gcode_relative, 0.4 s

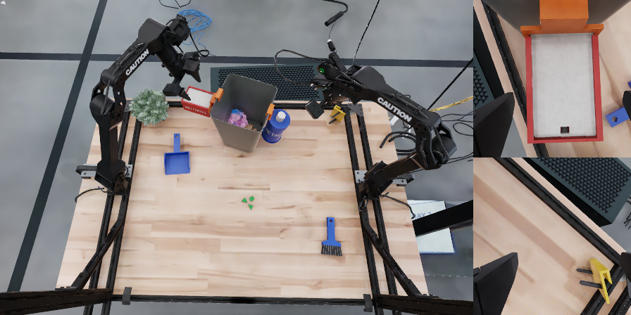R 270 -269 206, 43 10 -90, 62 -75 22, 79. L 300 182 213, -16 -40 -90, -94 34 2, 79. Camera -312 22 1031, 40 0 -92, 2 -100 0

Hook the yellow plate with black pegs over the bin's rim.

T1 G91 G1 X2.3 Y-67.9 Z-48.2 A-5.8 B1.3 C6.5 S79.8
T2 G91 G1 X0.0 Y0.0 Z0.0 A0.0 B0.0 C0.0 S79.8
